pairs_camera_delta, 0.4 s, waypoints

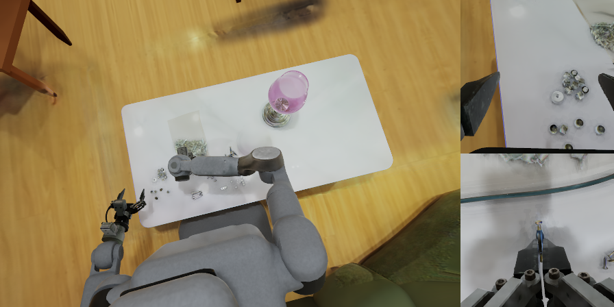R -198 95 1203, 0 15 99, 99 -16 2, 7. L -440 165 1038, 2 -70 71, 100 0 -2, 88. Camera 1232, 0 -15 -99

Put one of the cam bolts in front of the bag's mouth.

R: position x=-12 y=+8 z=+3 rotation rx=+0.0 ry=-0.4 rz=-2.4 grip=-7
